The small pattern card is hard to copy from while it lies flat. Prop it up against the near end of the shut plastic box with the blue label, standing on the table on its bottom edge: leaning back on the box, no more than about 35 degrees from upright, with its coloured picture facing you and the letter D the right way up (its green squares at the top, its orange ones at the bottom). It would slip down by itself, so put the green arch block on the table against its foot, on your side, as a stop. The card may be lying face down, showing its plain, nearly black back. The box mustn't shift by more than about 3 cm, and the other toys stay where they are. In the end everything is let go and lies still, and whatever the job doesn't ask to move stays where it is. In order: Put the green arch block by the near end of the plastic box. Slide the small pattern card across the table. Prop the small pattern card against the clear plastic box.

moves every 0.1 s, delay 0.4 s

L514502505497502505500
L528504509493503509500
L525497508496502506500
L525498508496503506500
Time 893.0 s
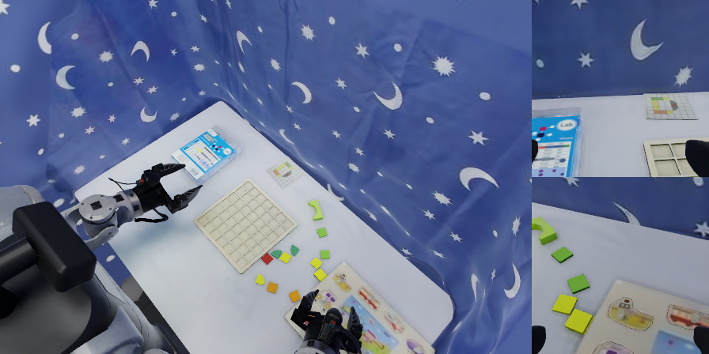C558 R534713295535558574589503455083e446703217 L446713381576527559561502421083e340689291

L530504510493504509500
L524499509496503506500
L524500508496503507500
L530504509493503510500
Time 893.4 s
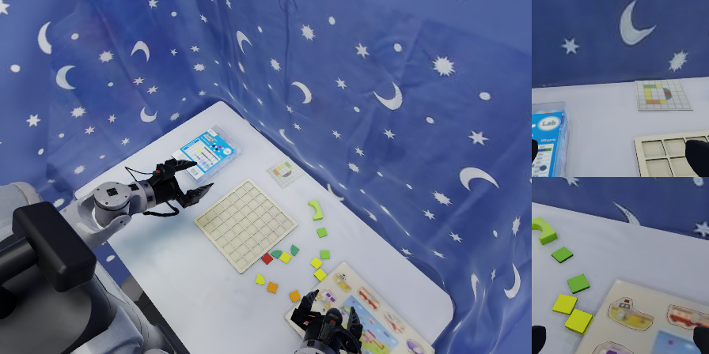C558 R534713295535558574589503455082e446703217 L455715384574540554558503419083e346697299

L525500509495502506500
L525501509495503506500
L529505510493504510500
L523506512495503512500e504468594
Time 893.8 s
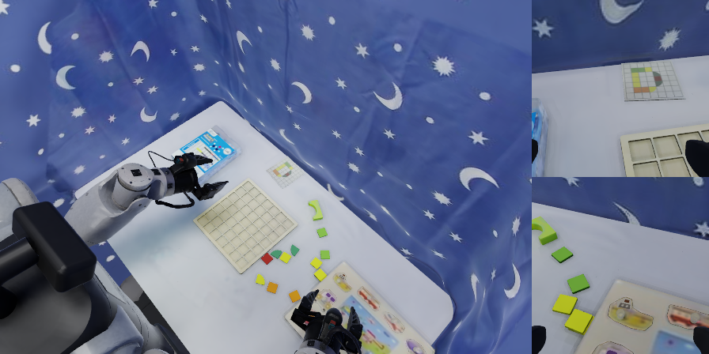C558 R534713295535558574589503455082e446703217 L465716387570554547554503416083e358704314

L525511512495503514500e519466582
L530512512495504514500e532467568
L522506510497502508500e525478539
L521507501499503504500
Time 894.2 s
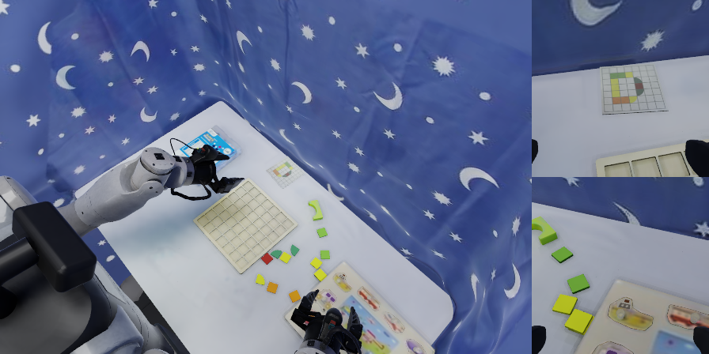C558 R534713295535558574589503455082e446703217 L476716389569561539550499413083e364702336

L527512492498505504500
L525511491498504503500
L523511490499504502500e518491512
L526514486500505502500e519488513
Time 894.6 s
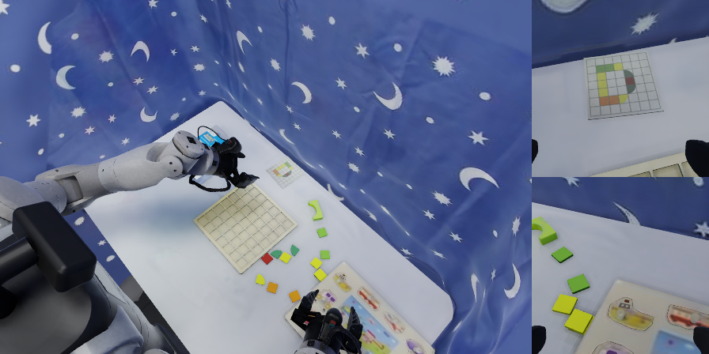C558 R534713295535558574589503455082e446703217 L487719391561573532546500411083e374692359

L525513487500505502500
L526513485500505501500
L527514486500505501500
L525514485499505502500e523488508
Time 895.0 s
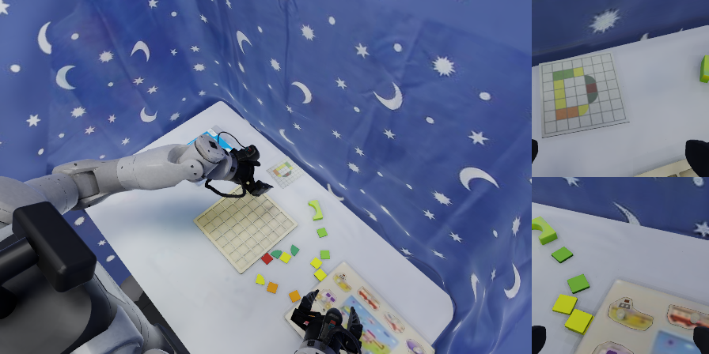C558 R534713295535558574589503455082e446703217 L498724386560576526540500408083e383690362

L525514487500504502500e523485509
L526513488501504501500
L524513487500505501500
L514508494
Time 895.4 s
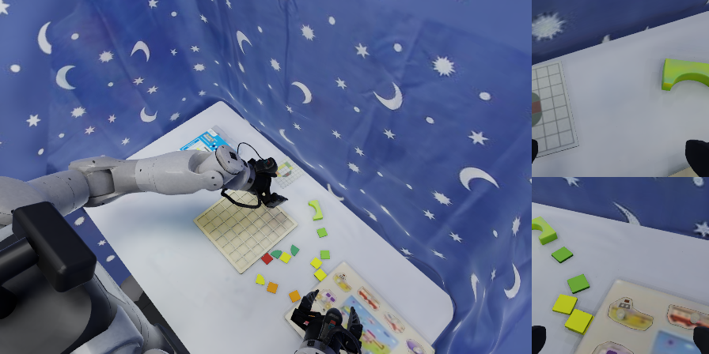C558 R534713295535558574589503455082e446703217 L509730379561577520532500405083e393688364

L511506496500502501500e513489504
L512507494e514488505
L512506494500502501500
L510506495
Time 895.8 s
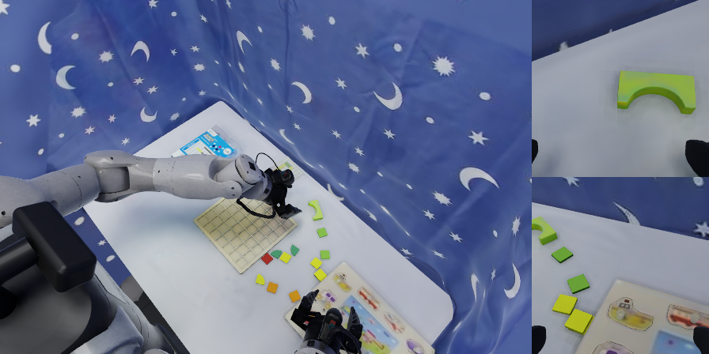C558 R534713295535558574589503455082e446703217 L519735373561578516526500403083e402684365

L508504497500501501500
L506503497501502500500
L506503497e507491504
L506503497e508490504
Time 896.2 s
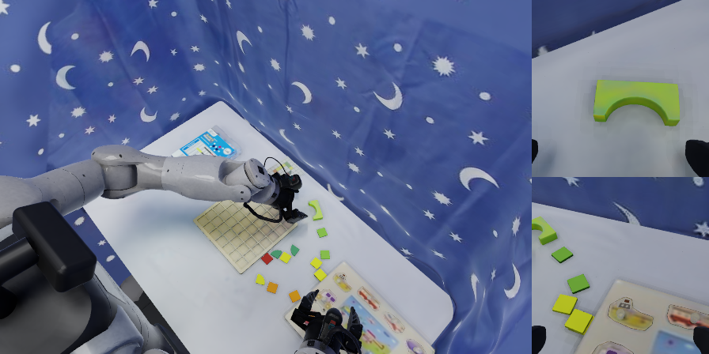C558 R534713295535558574589503455082e446703217 L523737371561578514523499403083e407681366

L506502499500501501500
L504503498
L502501500
hold
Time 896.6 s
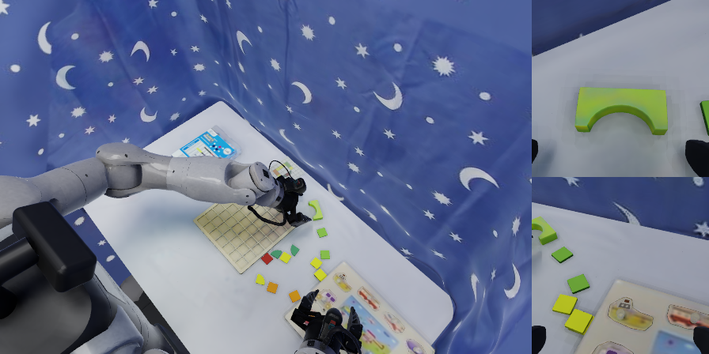C558 R534713295535558574589503455082e446703217 L527739369561578513521500402083e410679366

hold
hold
hold
L509499501
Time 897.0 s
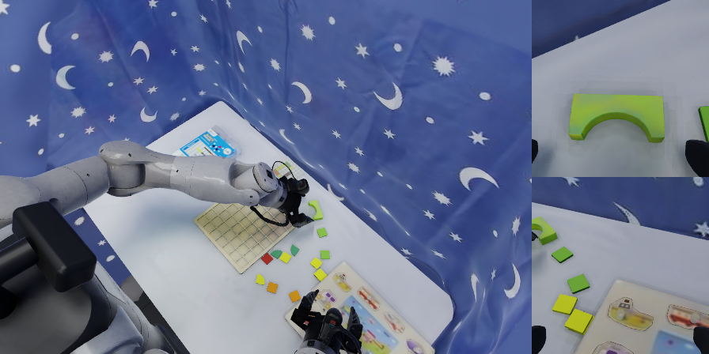C558 R534713295535558574589503455082e446703217 L528739369560579512520500402083e412678365

L518497502
L518504504501501500500
L513514506
L505517505
L501513503
L499509501
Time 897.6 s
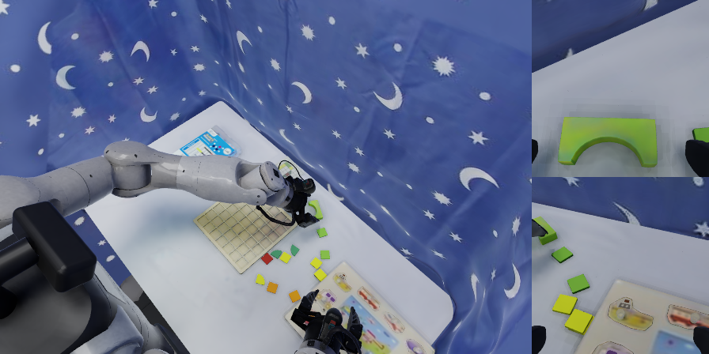C558 R534713295535558574589503455082e446703217 L532739368560579512520499402083e416676364

L499507500
L500504500500500500462
L500502500500500500462
L500501500500500500477
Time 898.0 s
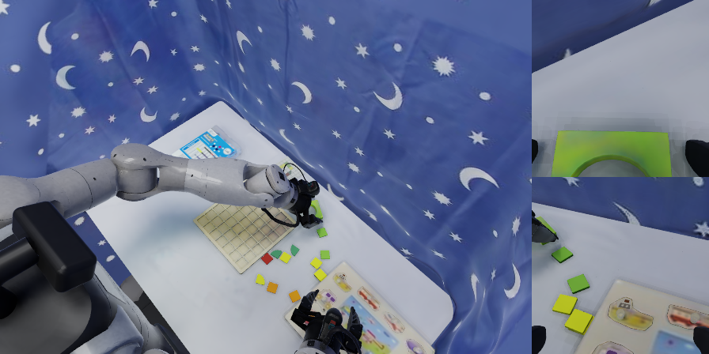C558 R534713295535558574589503455082e446703217 L535744370560579512519500402083e420676362

L500501500500500500486
L500501500500500500486
L499501500500500500486
L499495500
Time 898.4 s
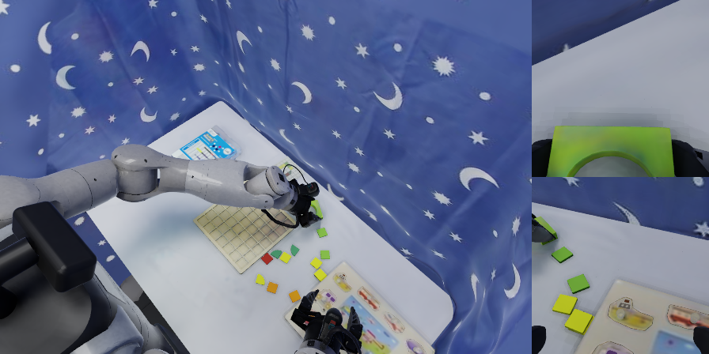C558 R534713295535558574589503455082e446703217 L535745370560579512519500402060e420676361

L499489500
L493471501500497499490
L487456502500494499490
L478467499499495499490e476499516
L471484497499497499490e471501516
L466493502501497500490
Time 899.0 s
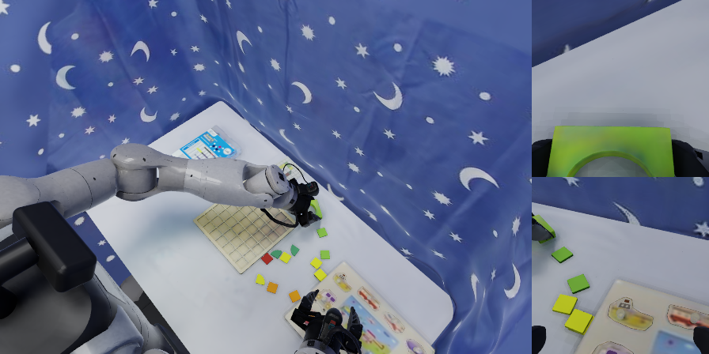C558 R534713295535558574589503455082e446703217 L534742370560579513520501402060e419676363

L480494497
L480496498499498499490
L471497501499496499490
L464498503500496500490e468498510
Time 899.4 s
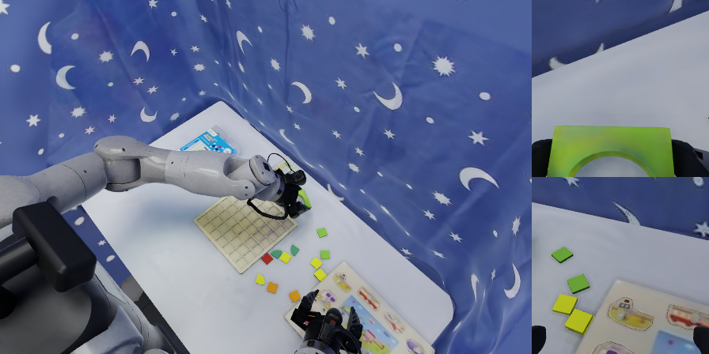C558 R534713295535558574589503455082e446703217 L523732372558579518528501404060e409676368

L479497498e481494509
L480497500500498499490
L471497501500496499490
L464499502500496500490
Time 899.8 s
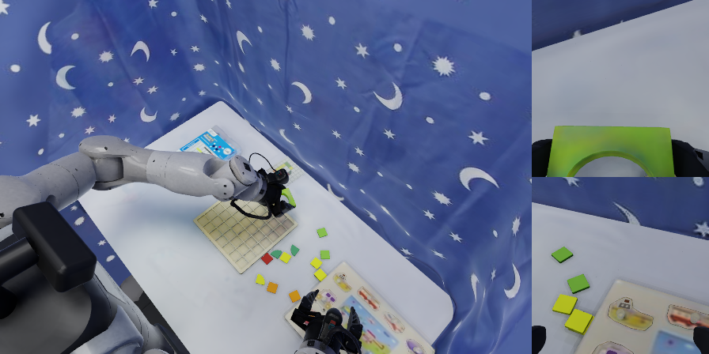C558 R534713295535558574589503455082e446703217 L512731372558579520533500406061e398678371

L480498498
L479498500500498499490
L470498502500496499490
L464499502500496500490
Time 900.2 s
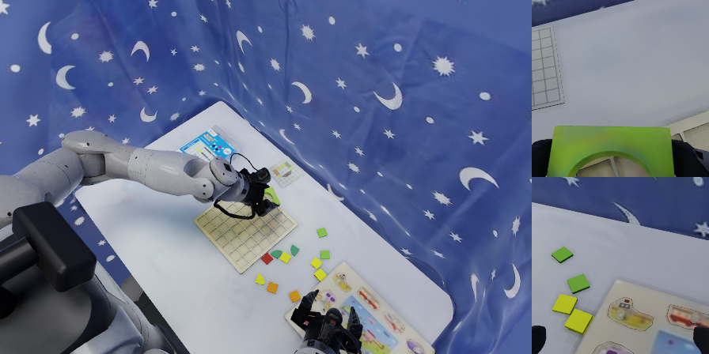C558 R534713295535558574589503455082e446703217 L500731373557579523537501407061e388677373

L480498499
L479498500500498500490
L470498502500496500490
L464499502500495500490
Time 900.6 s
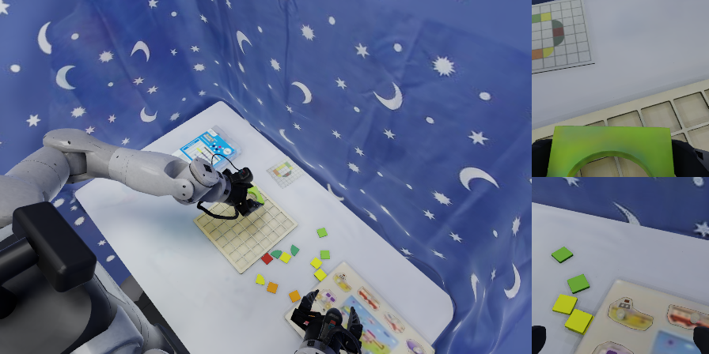C558 R534713295535558574589503455082e446703217 L488731374556579526542500409061e377676374

L479498500
L479499501499498500490
L471499503499497499490
L465500504500496500490
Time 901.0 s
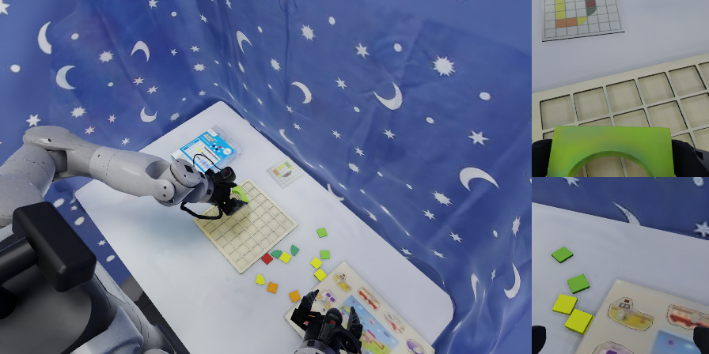C558 R534713295535558574589503455082e446703217 L477731375554579529546501411061e367673374

L479499501
L480499503500498499490e481491494
L471500506500496499490e474484492
L465501507500495500490
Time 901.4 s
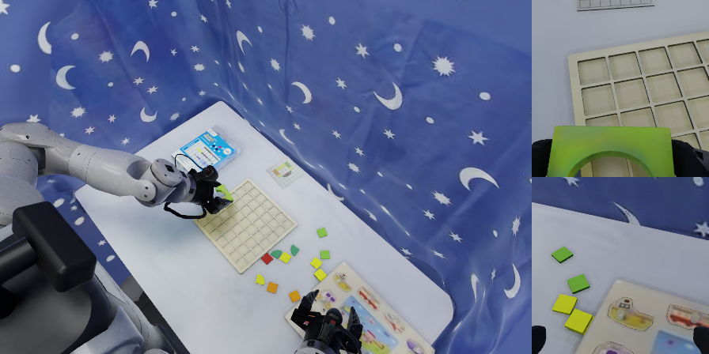C558 R534713295535558574589503455082e446703217 L465731376553579531550500414061e357668373

L480499503
L480501506500498500490
L472502510500497500490
L466503512501496501490
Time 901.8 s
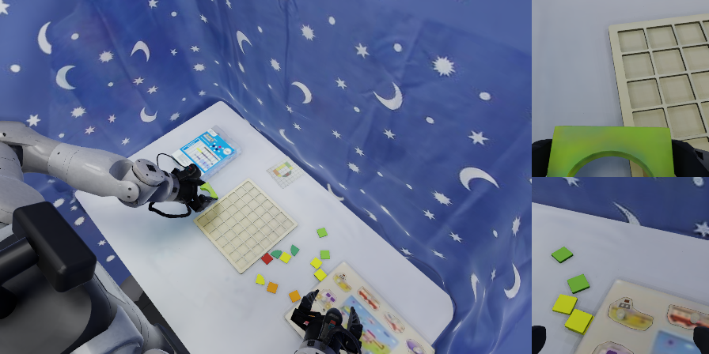C558 R534713295535558574589503455082e446703217 L454732379551579533555500416061e347662371

L480502505
L481503507500498500490
L474504513500496499490
L470506516500495500490
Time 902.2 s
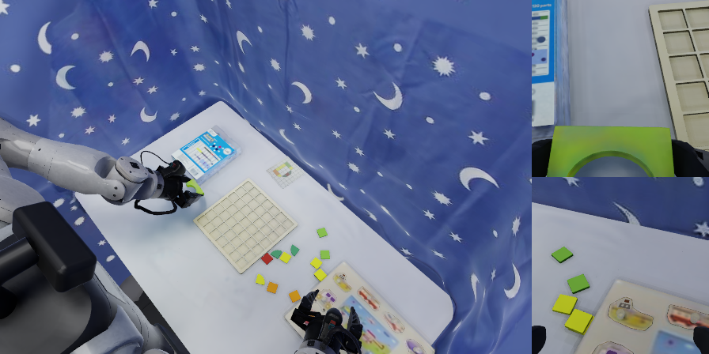C558 R534713295535558574589503455082e446703217 L443733383550579536559500419061e340653368

L480504510
L483503509500498501490
L484503509
L484503509500498500490
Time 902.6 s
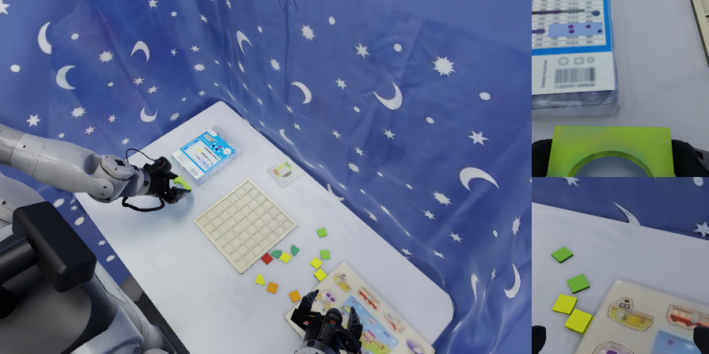C558 R534713295535558574589503455082e446703217 L433734387549579538562499422061e335644366

L487502507501498500490
L490502505501498501490
L492502504
L493501504
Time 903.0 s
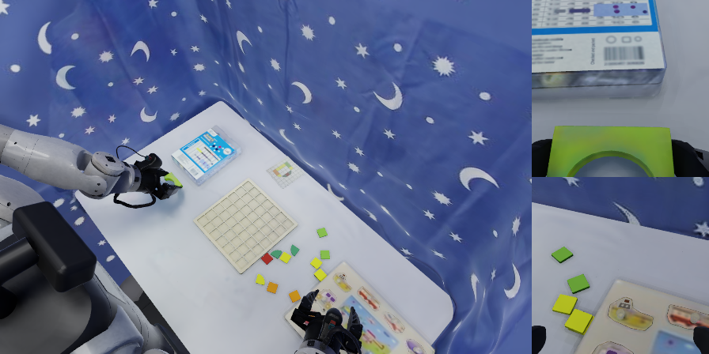C558 R534713295535558574589503455082e446703217 L426736390547579539564499424061e333638364

L493501504500499500490
L493501504
L492501504500499500490
L495501503
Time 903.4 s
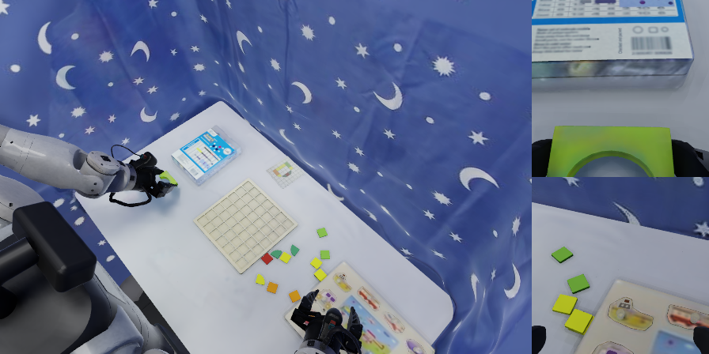C558 R534713295535558574589503455082e446703217 L423736392546579541566500425061e332636364

L498500502
hold
hold
hold
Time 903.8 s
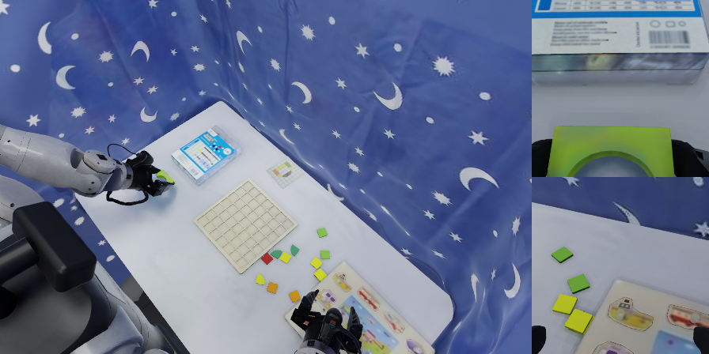C558 R534713295535558574589503455082e446703217 L420737394546579541567500426061e332634363

L508502507
L517504514
L518510516500499499490
L513516514
L506516507
L502511503
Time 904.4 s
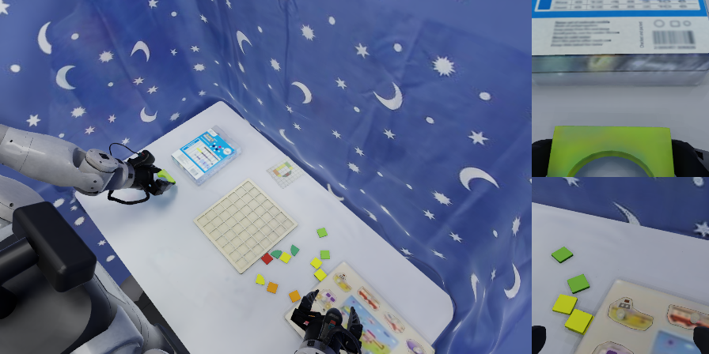C558 R534713295535558574589503455082e446703217 L422738395545579541567500425061e332637364

L500508501
L500505500
L500502500500499500517
L501501499500500500517
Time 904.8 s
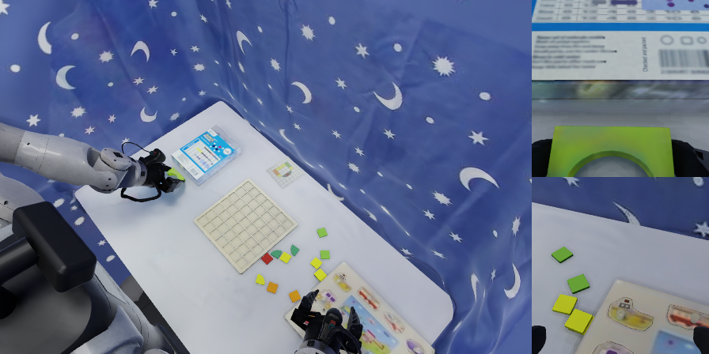C558 R534713295535558574589503455082e446703217 L426743400546579541567500426061e335645366

L501501499500500500511
hold
hold
hold
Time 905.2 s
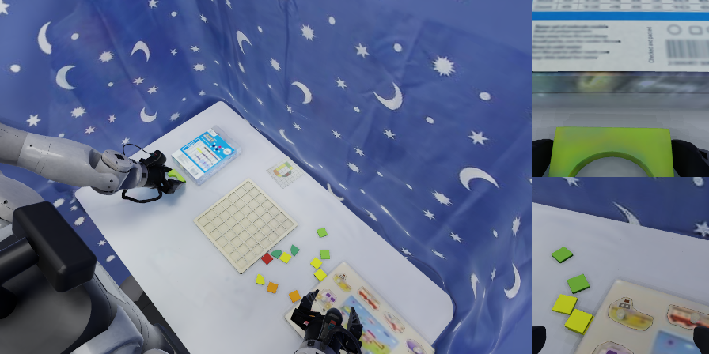C558 R534713295535558574589503455082e446703217 L426745400545579542568500426069e335646366

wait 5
L500491500
L500482500
L502475501
L502474500
L514466496501501499491
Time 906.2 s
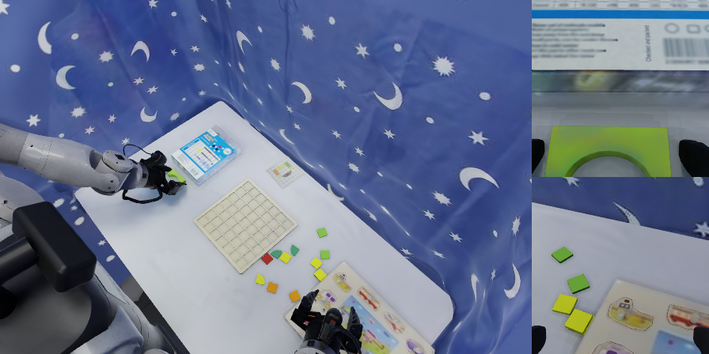C558 R534713295535558574589503455082e446703217 L426745399545579542568500427075e335646366

L526458493502502498491
L535470492502503497495
L536486494502502497500
L536493495501502498500
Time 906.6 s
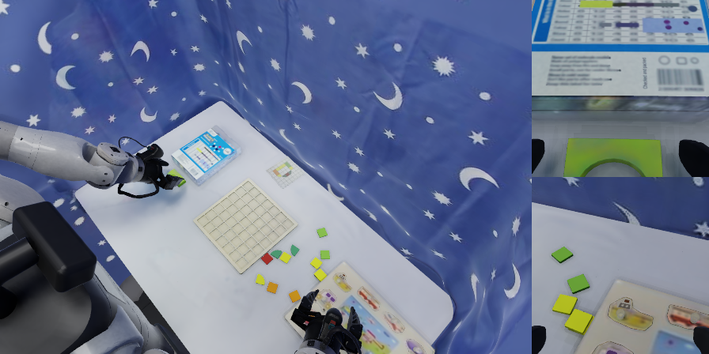C558 R534713295535558574589503455082e446703217 L426736399545579542568500427074e334641365

L535496498
L536499498501501498500
L535500498501502498500
L535500499501502498500e523534502
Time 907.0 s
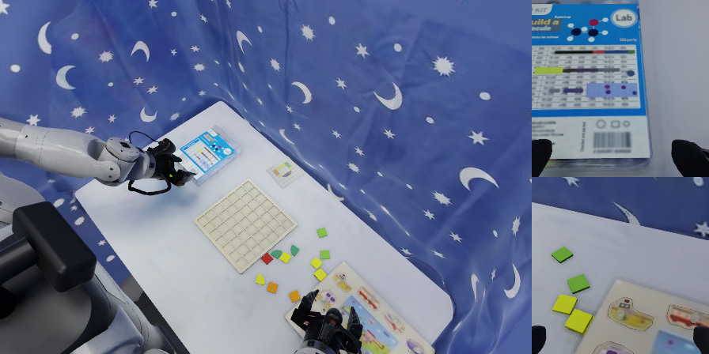C558 R534713295535558574589503455082e446703217 L440726396548577542566500425067e337647367

L535500499502501498500e525534501
L534502498
L535502499501501498500
L535502501
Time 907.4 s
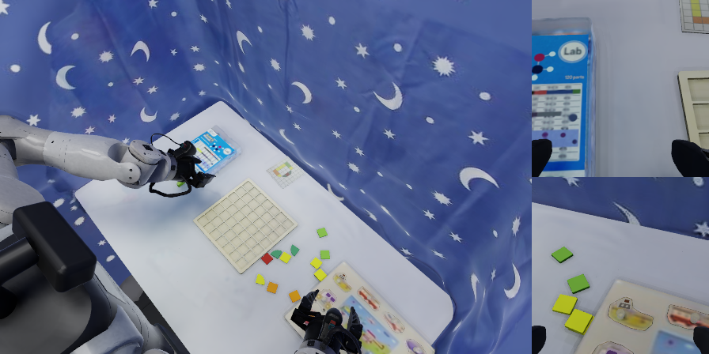C558 R534713295535558574589503455082e446703217 L455726395551575542564500423067e347660371

L534504502501502499500
L534505504
L533507506502501499500
L533507507
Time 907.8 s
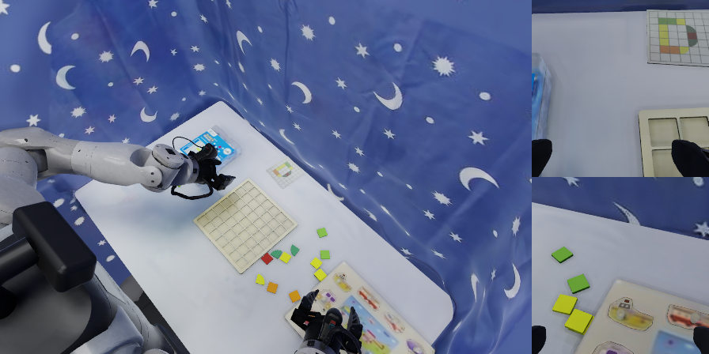C558 R534713295535558574589503455082e446703217 L470727394553573542563499422067e359672371

L532509508501501499500e528513495
L532510510501502498500e527512494
L528510511
L517506508
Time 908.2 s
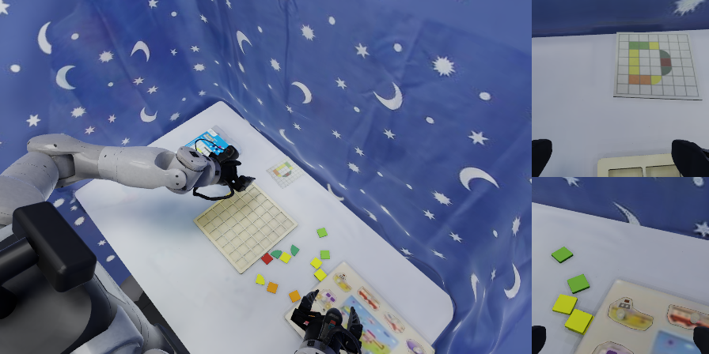C558 R534713295535558574589503455082e446703217 L484730395555572543561500421067e371678371

L514504506501500499500
L515505506
L514504505
L511503506501501500500
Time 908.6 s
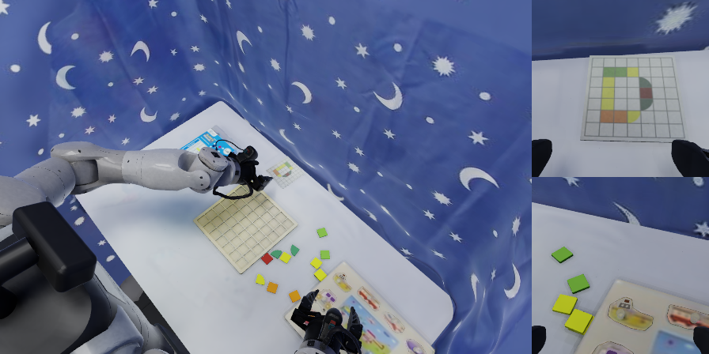C558 R534713295535558574589503455082e446703217 L497733398557570542559499420067e382683370

L510502505
L508502504
L507501502
L507501503501500499500
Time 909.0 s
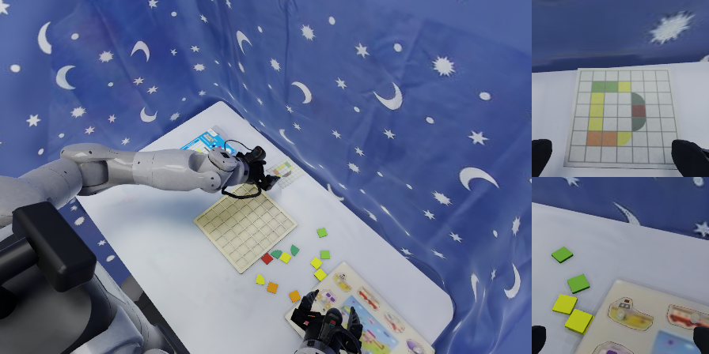C558 R534713295535558574589503455082e446703217 L502736399558569542559500419067e388683369

L507501503
L506502502
L504500502
L502499501
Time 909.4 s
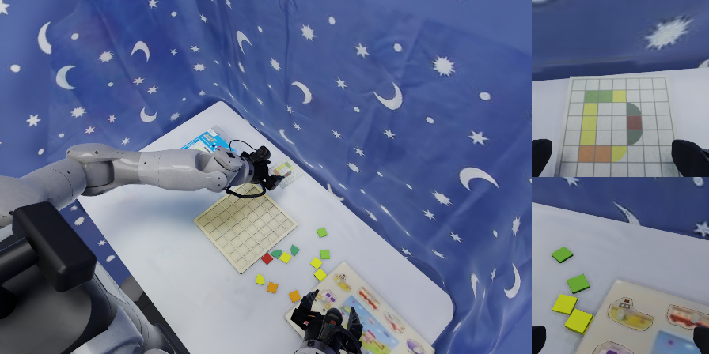C558 R534713295535558574589503455082e446703217 L506737400559569542558500419067e391683369

L501498501
L501498501
hold
hold
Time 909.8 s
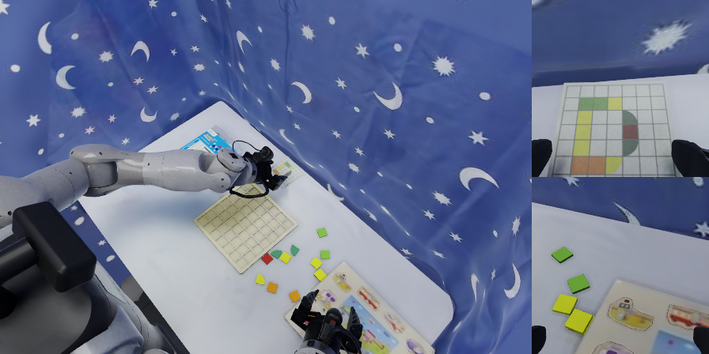C558 R534713295535558574589503455082e446703217 L507738401559569543559500419067e393683368

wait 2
L506504504
L511508508
L507506506
L503508505
L503510503
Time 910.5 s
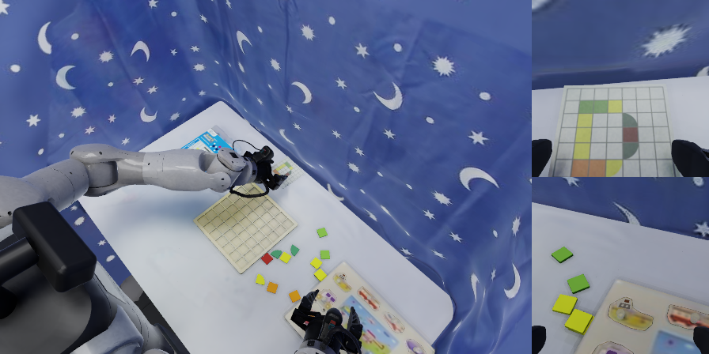C558 R534713295535558574589503455082e446703217 L508737401559568543558500419067e393683368

L502510502
L502507502
L502507501
L500507500
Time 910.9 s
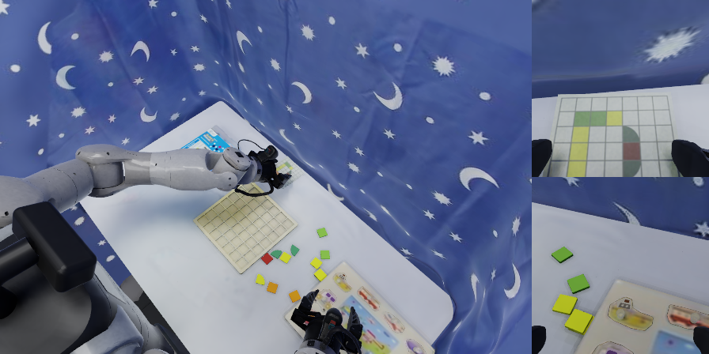C558 R534713295535558574589503455082e446703217 L511740404559568543558500419067e397683368

L499507500
L500507499
L500506499
L500504499
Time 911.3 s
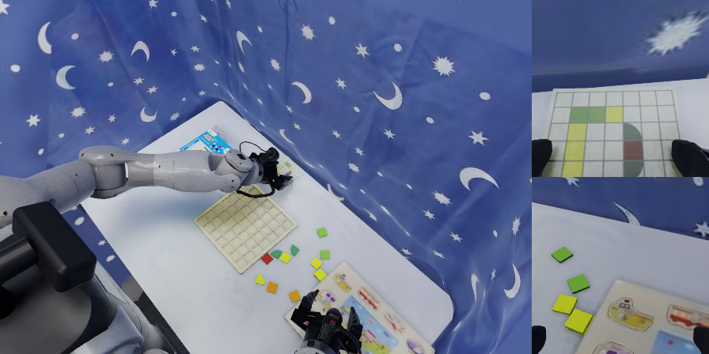C558 R534713295535558574589503455082e446703217 L512743404559568543558500419067e398683367

L499502499
L500502499
L500502499
L499502499
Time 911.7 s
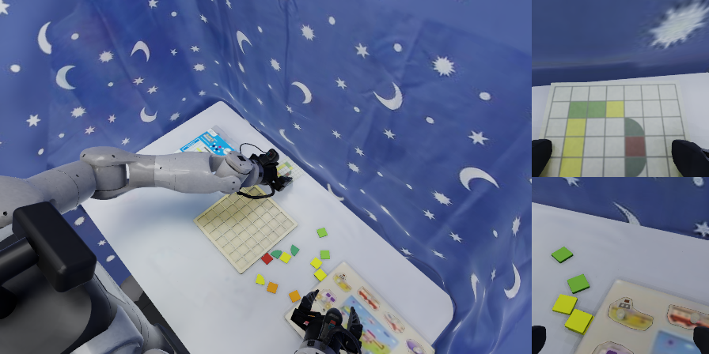C558 R534713295535558574589503455082e446703217 L512745405559568543558500419067e398684366

L499501499
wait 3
L499502499
L500502498500501500500
L500502495500504500500
L500502493499506500500
L500502490499508500500
L500502488500510501500
L500502487500512501500
